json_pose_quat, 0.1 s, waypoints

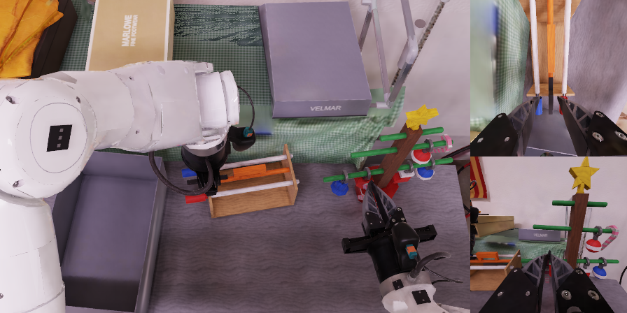R 360 -223 56, 98 17 -14, 17 -98 1, 7. L 414 61 8, 1 1 -100, -98 -18 -1, 40. Camera 24 3 876, 44 0 -90, 1 -100 0
{"right": {"position": [0.360, -0.223, 0.056], "rotation": [0.054, -0.752, -0.069, -0.653], "gripper": 0.007}, "left": {"position": [0.414, 0.061, 0.008], "rotation": [0.008, -0.767, 0.642, 0.000], "gripper": 0.040}}

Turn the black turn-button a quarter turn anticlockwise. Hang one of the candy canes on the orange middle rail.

{"right": {"position": [0.354, -0.183, 0.064], "rotation": [0.053, -0.753, -0.064, -0.653], "gripper": 0.000}, "left": {"position": [0.413, 0.059, 0.009], "rotation": [0.006, -0.768, 0.640, -0.001]}}
